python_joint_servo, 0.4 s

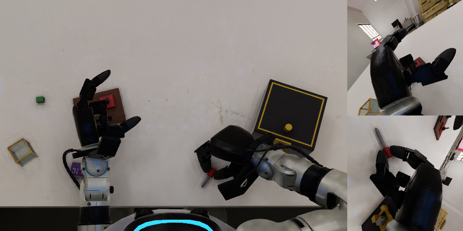R joints -34 -76 81 -21 -4 -4 -6, 182 -97 10, -33 24 -91, 60 80 0, 13, tips 6 77 128, 4 97 125, -40 44 61. L joints 11 -2 -1 -8 17 -10 14, 320 94 114, 58 -81 -1, -71 -50 -49, 94, tips -11 -29 130, -12 -142 133, -41 -42 56. Camera 0 -15 874, 34 0 -94, -2 -100 -1
right.servo_j([-0.598, -1.327, 1.411, -0.368, -0.064, -0.075, -0.101])
right.gripper.move(0.013)
right.move_thumb(0.006, 0.077, 0.128)
right.move_index(0.004, 0.097, 0.125)
right.move_middle(-0.040, 0.044, 0.061)
left.servo_j([0.190, -0.036, -0.020, -0.143, 0.288, -0.179, 0.251])
left.gripper.move(0.094)
left.move_thumb(-0.011, -0.029, 0.130)
left.move_index(-0.012, -0.142, 0.133)
left.move_middle(-0.041, -0.042, 0.056)

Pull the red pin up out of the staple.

right.servo_j([-0.596, -1.327, 1.409, -0.369, -0.066, -0.075, -0.101])
right.gripper.move(0.027)
right.move_thumb(0.006, 0.073, 0.129)
right.move_index(0.004, 0.099, 0.126)
